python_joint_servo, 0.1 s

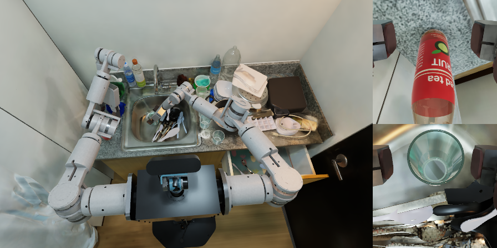R joints -14 109 18 -30 68 61 -8, 628 169 294, 28 39 -88, 80 -61 -1, 101. L joints -163 -96 118 -48 -25 137 6, 521 420 463, -29 19 -94, -56 -83 0, 102. Camera -114 -25 1571, 46 -3 -89, -7 -100 0
right.servo_j([-0.243, 1.901, 0.315, -0.524, 1.186, 1.068, -0.147])
right.gripper.move(0.101)
left.servo_j([-2.847, -1.683, 2.054, -0.840, -0.442, 2.388, 0.102])
left.gripper.move(0.102)

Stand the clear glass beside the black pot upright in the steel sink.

right.servo_j([-0.195, 1.851, 0.296, -0.647, 1.195, 1.121, -0.048])
left.gripper.move(0.101)
